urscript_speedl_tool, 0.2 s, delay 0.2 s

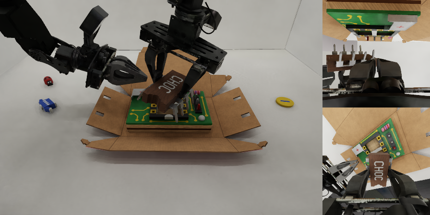R 16 198 341, -18 98 11, 82 22 -53, 52. L -54 212 402, 94 33 -2, 1 2 100, 0. Camera 320, -1 60 80, 100 1 0

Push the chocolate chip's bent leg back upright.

speedl(in_tool([0.010, -0.003, 0.004, -0.01, -0.05, -0.21]), a=5) # right
rq_move(140) # right
speedl(in_tool([0.041, -0.025, -0.024, 0.00, 0.00, 0.00]), a=5) # left
rq_move(255) # left
